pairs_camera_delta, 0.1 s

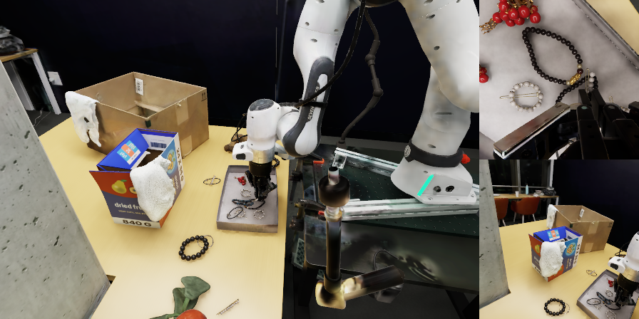R 71 128 943, 3 82 57, 62 44 -66, 8. Camera 683, 0 -82 -57

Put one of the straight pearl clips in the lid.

position x=-6 y=+6 z=+5 rotation rx=+0.1 ry=-1.8 rz=+0.6 grip=-8
